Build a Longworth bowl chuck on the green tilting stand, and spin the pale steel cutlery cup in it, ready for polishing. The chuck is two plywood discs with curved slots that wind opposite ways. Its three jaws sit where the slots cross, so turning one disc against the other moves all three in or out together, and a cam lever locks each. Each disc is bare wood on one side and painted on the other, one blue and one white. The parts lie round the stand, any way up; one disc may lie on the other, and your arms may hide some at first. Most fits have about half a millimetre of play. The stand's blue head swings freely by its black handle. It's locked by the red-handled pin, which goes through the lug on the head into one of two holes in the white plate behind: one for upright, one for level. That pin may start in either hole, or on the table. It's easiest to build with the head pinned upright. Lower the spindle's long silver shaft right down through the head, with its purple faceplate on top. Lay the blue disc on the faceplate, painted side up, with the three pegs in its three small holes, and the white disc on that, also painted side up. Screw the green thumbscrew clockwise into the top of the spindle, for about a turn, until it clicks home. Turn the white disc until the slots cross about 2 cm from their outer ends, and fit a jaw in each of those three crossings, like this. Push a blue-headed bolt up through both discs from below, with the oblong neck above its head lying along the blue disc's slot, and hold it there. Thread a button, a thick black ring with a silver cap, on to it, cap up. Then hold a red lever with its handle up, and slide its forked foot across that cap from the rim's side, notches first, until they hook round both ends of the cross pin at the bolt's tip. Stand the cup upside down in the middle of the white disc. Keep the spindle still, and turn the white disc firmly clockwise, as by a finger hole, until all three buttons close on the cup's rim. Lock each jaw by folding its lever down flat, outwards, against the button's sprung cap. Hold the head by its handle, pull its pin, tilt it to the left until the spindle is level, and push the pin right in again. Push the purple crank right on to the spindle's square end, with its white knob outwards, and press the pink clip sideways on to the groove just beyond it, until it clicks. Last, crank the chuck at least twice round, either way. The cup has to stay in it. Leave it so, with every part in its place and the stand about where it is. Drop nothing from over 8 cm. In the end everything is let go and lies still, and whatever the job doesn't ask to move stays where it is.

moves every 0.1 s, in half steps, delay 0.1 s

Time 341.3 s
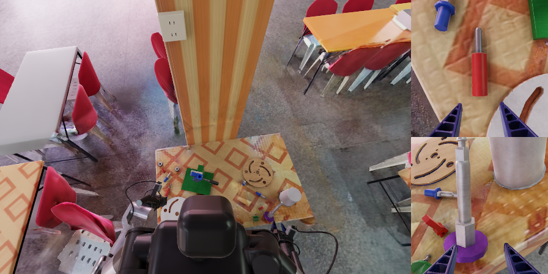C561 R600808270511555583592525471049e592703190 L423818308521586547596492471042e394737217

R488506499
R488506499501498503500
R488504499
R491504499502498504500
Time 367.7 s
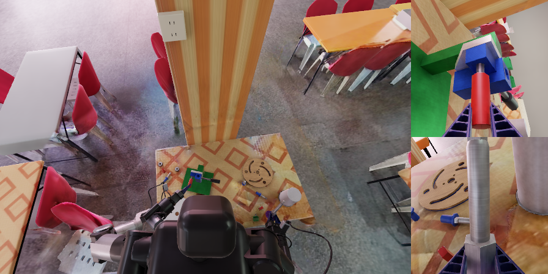C561 R596809284512538592592531475027e588717194 L468792322563518575537407492020e384732243

L503500509
L500500500
L500500500
hold
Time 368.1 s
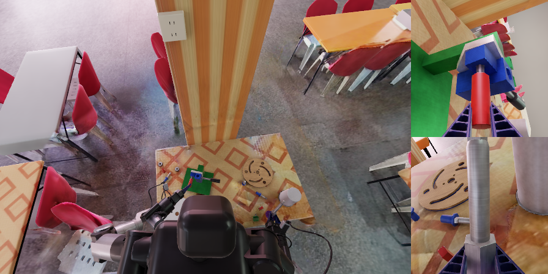C561 R596809284512538592592531475027e588717194 L469793323563518575537407492020e384732243

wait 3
L499500497
L499500494
L499500497
hold
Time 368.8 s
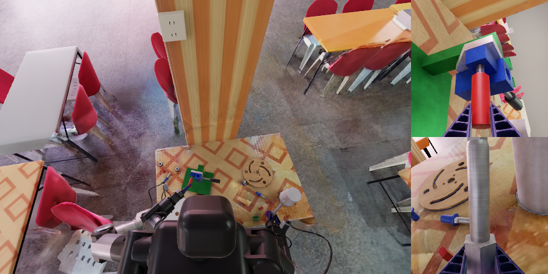C561 R596809284512538592592531475027e588717194 L468793323563518575537407491020e384732243

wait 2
L499496497
L499492497
L500494500
L502496501
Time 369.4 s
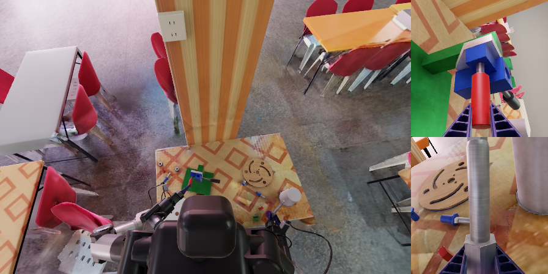C561 R596809284512538592592531475027e588717194 L468792322563519575537407492020e384732243

hold
hold
L502496501
L502494501
L500496500
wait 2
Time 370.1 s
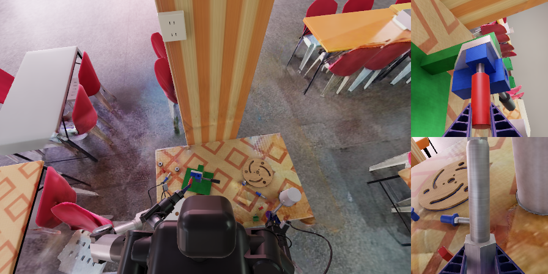C561 R596809284512538592592531475027e588717194 L468792322563518575537407492020e383732243

hold
L501498503
L501498506
L502498508
L503498509
L500500500
L500500500
hold
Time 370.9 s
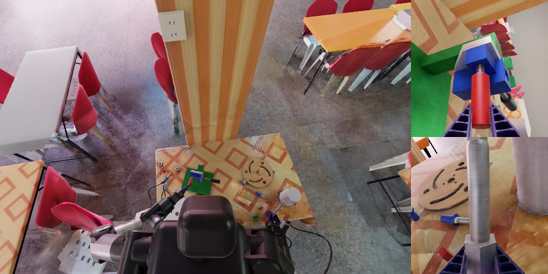C561 R596809284512538592592531475027e588717194 L468792323563519575537408492020e383732243

hold
hold
L500500500
L499500497
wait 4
L500500500
L501500506
L502500508
L502500508
L500500500
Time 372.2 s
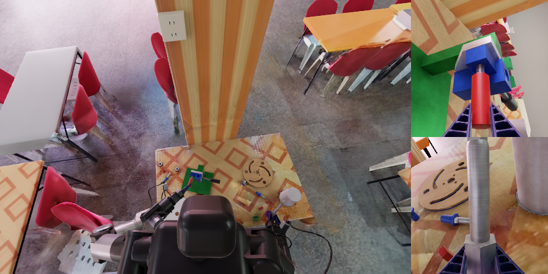C561 R596809284512538592592531475027e588717194 L468792323563519575537408492020e384732243

L500500500
hold
hold
hold
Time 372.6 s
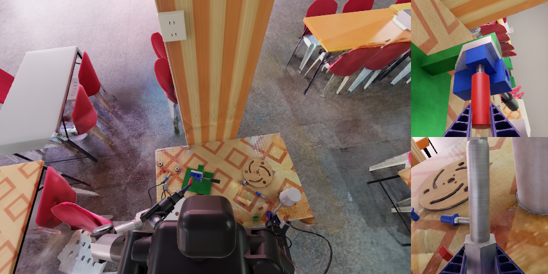C561 R596809284512538592592531475027e588717194 L468792322563518575537407492020e384732243

L500500500
L499500497
hold
hold
hold
hold
L502498501
L502498501
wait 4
L502496501
L502496501
L502496501
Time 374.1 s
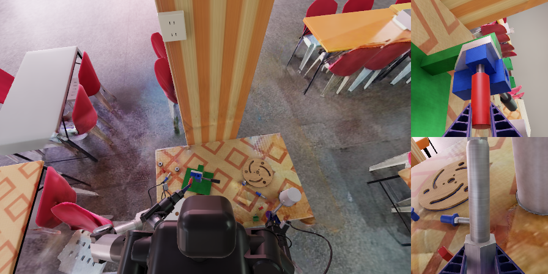C561 R596809284512538592592531475027e588717194 L468792323563519575537407492020e384732243

hold
L502498501
L502500504
L502500504
L504500505
L503500507
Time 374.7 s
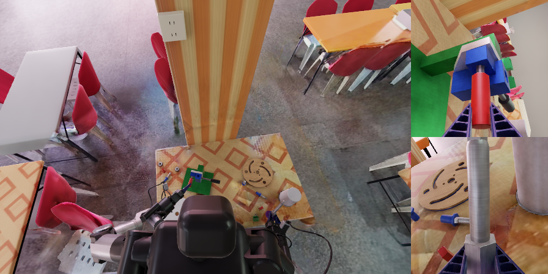C561 R596809284512538592592531475027e588717194 L469792323563519575537408492020e384732243

L503498507
L504496508
L503496509
L502496508
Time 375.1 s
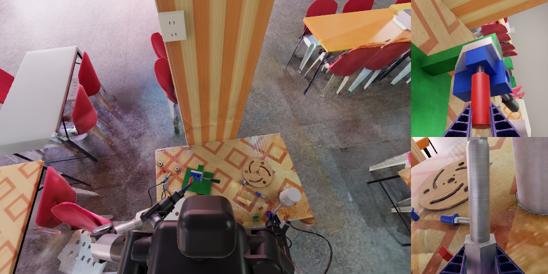C561 R596809284512538592592531475027e588717194 L469792324563519575537408492020e384732243

L501496506
L502498504
L502498504
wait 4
L502498504
L503498507
L502498508
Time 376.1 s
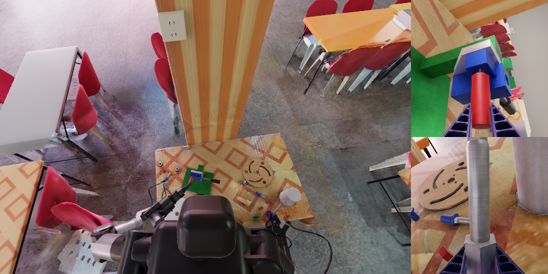C561 R596809284512538592592531475027e588717194 L469792325563519575537408492020e384732244

L502498508
L502498508
L503498509
L502498508
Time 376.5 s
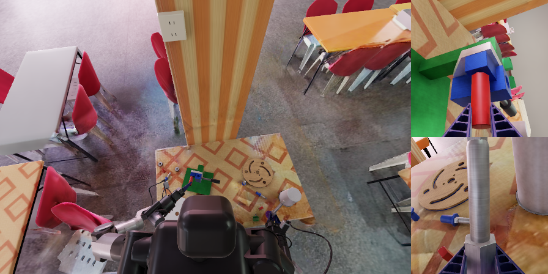C561 R596809284512538592592531475027e588717194 L470792326563519575537408492020e384732245

hold
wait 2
R504490505498502506490 L499498502500500500516
R508482510497504515490 L499498502500500500516
R510474514497504518490 L500498500500500500513
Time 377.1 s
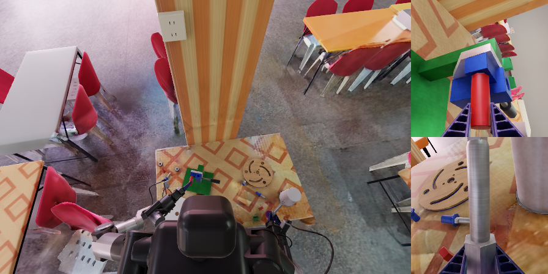C561 R597808285512540591590535473027e590715194 L469792327563518575537408492033e384733245

R510476514496504517490
R506484509498502510490
R500484510499502509490 L492498490
R496484509496502512490 L484492481499502502500
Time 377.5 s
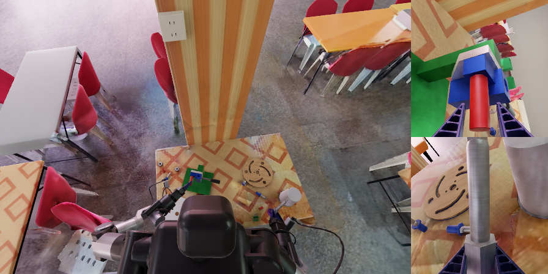C561 R598804287510543590585543470027e594709195 L469791326563519575537407492035e384732244

R496480512497502515490 L480488479499502504500
R498480513497504515490 L483486479
R498484510496502512490 L490490483499502502500
R491474516495504521490 L491472489500508510500
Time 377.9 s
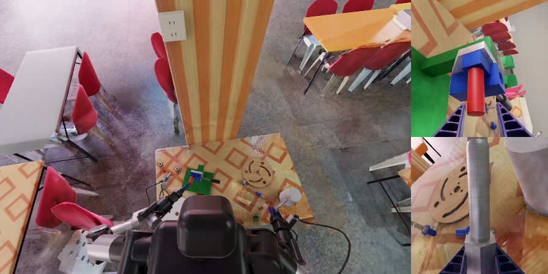C561 R597800289507546588580551468027e598704197 L466789322564520574539408491035e379726242

R485466521493506531490 L491452492500514517500
R478460528493506534490 L497436498500518522500
R473462528492506533490 L503434499500522524500
R471462528492506533490 L505430503500524524500
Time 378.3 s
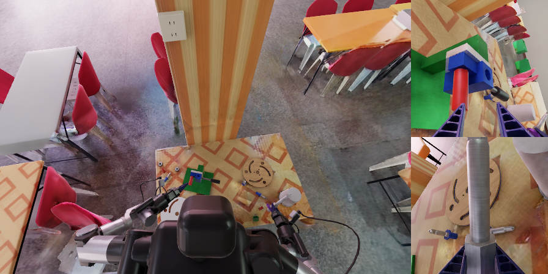C561 R594793294499553585563566460027e603696202 L465778321569532565552416486035e374718241

R469462527493506534490 L502434504501522527500
R466462525493506534490 L501434506501522527500e496490481
R465464527492506533490 L497436508501520527500e485464521
R462466527492506533490e516470530 L500438507502524528500
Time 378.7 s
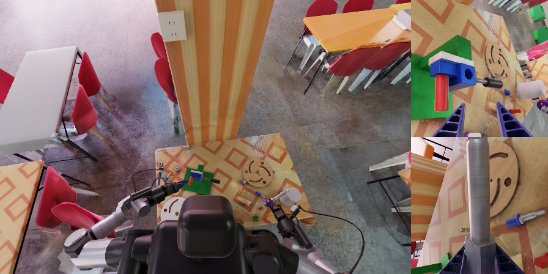C561 R587786299489556582542577452027e608688209 L465766322570547553566428478035e371711241

R459466525492506533490e513472531 L503440507502524528500
R456466525493506531490 L501444506502524528500
R452466527493506531490 L501446506502524528500
R462476520495504525490 L500460507501518523500e503476541
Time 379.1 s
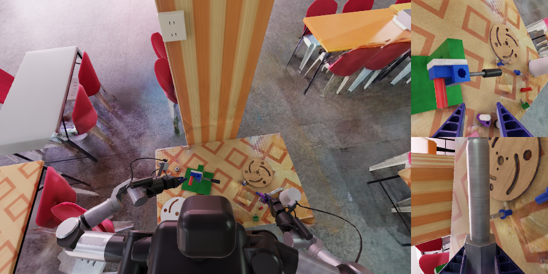C561 R578779305480557579519582446027e611682215 L465755323567562541574442465035e369701251

R474482513496502519490 L503470507501512516500e507492529
R478486511497502515490 L502478504502510511500
R476486510497502515490 L499480504502510511500
R480488511496504512490 L498484503500508510500
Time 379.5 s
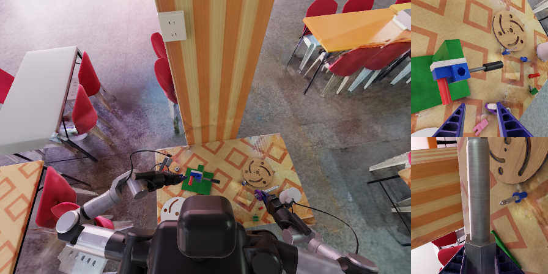C561 R573776307474557578507582443027e612680220 L465749323564568535576450458035e370697258

R479488512498502510490 L498486503499508512500
R476486513498502513490 L498486503499508512500
R474486513498502513490 L499482504499508512500
R473486511497502515490 L499484504499508512500
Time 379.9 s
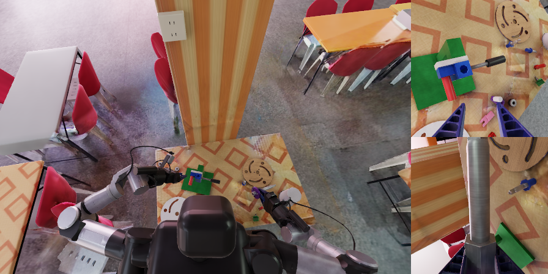C561 R568773309471556578499581441027e613679222 L465746323560574531577457454035e372695263

R476488510497502515490 L501486506500508510500
R478488511498502513490 L501488503500508510500
R476488510498502513490 L499486502499510512500
R473488511498502513490 L501486503499510512500
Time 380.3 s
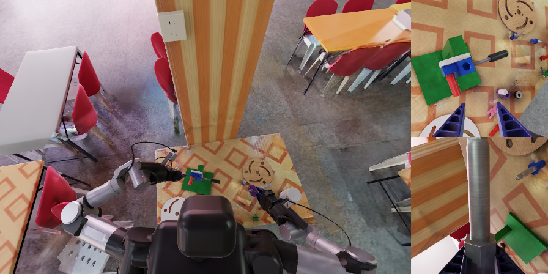C561 R563771311466554577489579439027e613680224 L465743324556579527577463448035e374694269

R473488511497504515490 L499486504500508510500
R473488511497504515490 L501486503499508512500
R484492506497502508490 L501492503500504507500
R484492506497502508490 L501492503501506506500
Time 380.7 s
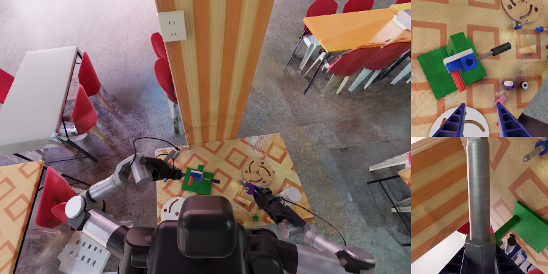C561 R559769313463553576481576438027e613681225 L465740324551582525577469444035e377693274

R477490508498502510490 L497492501499508509500
R473488511498502513490 L501490503498508510500
R473488511497502515490 L501490503499508512500
R473488511498502513490 L501488503500508510500
